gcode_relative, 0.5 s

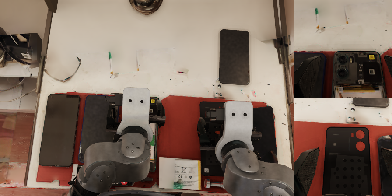R 252 -149 41, 69 3 -72, 2 -100 -1, 79. L 286 26 46, 77 1 -64, -1 -100 -2, 81. Camera 97 -1 676, 30 1 -95, 4 -100 0

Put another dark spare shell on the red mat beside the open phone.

T1 G91 G1 X61.1 Y-13.9 Z5.2 A-0.3 B-1.8 C-1.4 S78.9
T2 G91 G1 X26.3 Y65.6 Z13.7 A-0.1 B-0.1 C-0.1 S82.2
